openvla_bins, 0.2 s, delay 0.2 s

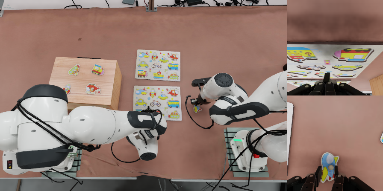R 329 50 1030, 1 31 95, 99 -14 3, 29. L 29 76 1026, 2 -52 85, -100 0 3, 0. Camera 1041, -2 -31 -95

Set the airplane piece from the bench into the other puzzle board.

127 127 128 128 128 128 84 128 129 133 128 128 128 0
